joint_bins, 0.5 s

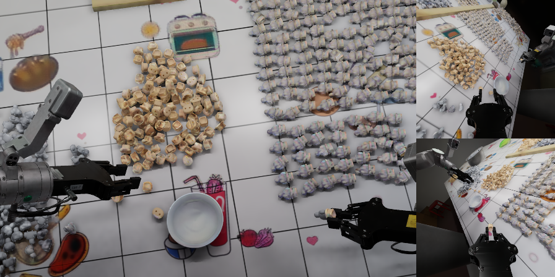R joints 8 77 -70 -112 65 -9 19, 231 -152 70, 33 80 -50, 69 -56 -45, 12. L joints -23 68 49 -99 -61 35 -40, 348 174 92, 11 -75 -66, -72 -52 47, 35. Camera 118 75 894, 32 -5 -95, -16 -99 0

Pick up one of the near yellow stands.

115 134 119 142 109 103 121 0 114 129 144 85 187 169 172 129
